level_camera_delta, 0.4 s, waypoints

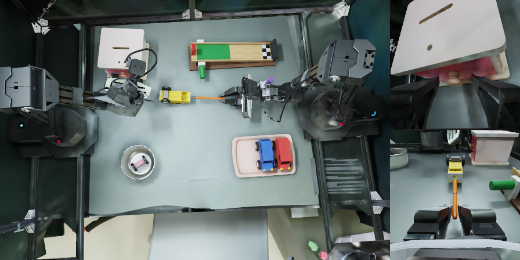R 96 993 296, -94 34 4, 4 -1 100, 7. L -260 970 372, -31 63 72, 87 49 -5, 48. Camera 1029, 0 98 18, 100 0 0

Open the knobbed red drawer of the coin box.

R500500500500500500493 L498502501501499501501
